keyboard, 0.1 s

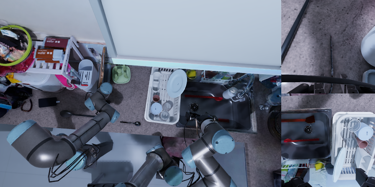R 308 858 103, 4 89 46, -99 -2 12, 88. L -316 1234 248, -33 94 -6, -18 0 98, 34. Camera 1472, 0 97 24, 100 0 0

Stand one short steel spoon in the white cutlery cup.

L> f1 x1
